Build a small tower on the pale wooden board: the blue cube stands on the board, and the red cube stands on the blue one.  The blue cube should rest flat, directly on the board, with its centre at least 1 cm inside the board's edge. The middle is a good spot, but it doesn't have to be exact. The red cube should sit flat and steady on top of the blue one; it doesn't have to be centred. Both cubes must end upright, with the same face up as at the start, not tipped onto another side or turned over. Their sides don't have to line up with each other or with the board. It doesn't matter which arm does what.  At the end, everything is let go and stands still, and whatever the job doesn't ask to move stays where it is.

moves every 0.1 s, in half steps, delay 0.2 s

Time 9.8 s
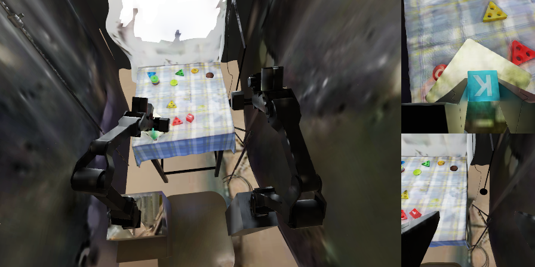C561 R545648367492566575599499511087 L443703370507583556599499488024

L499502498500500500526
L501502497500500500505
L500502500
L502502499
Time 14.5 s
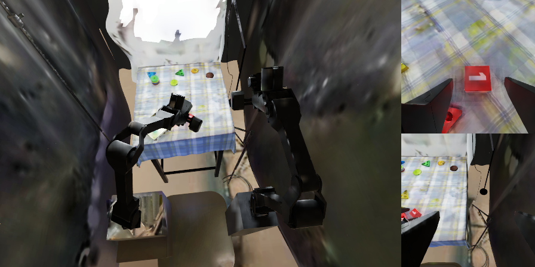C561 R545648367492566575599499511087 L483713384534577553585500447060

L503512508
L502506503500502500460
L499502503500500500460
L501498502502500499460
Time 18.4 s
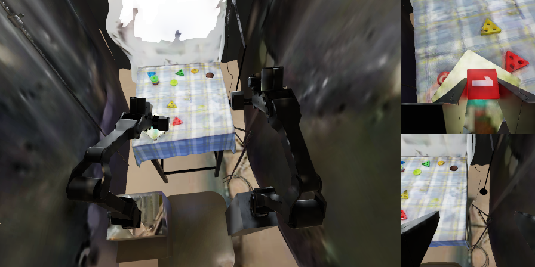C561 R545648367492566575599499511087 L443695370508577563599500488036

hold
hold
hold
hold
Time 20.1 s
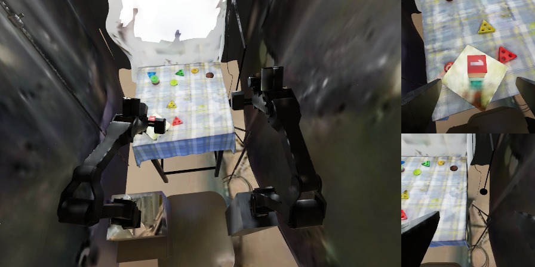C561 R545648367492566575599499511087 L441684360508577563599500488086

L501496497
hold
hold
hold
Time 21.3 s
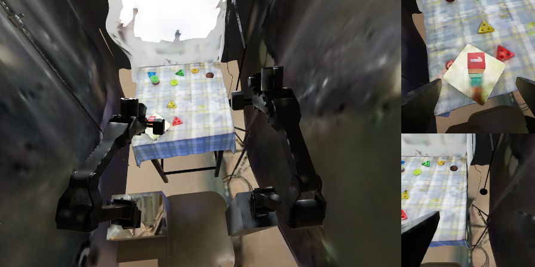C561 R545648367492566575599499511087 L441683359508577563599500488086

hold
hold
hold
hold
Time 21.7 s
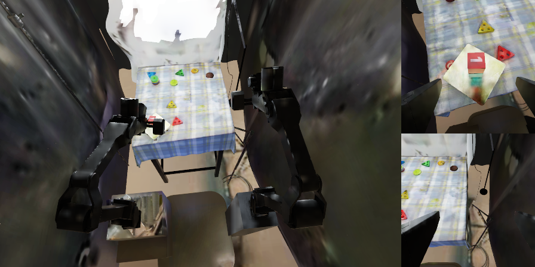C561 R545648367492566575599499511087 L441683359508577563599500488086

done
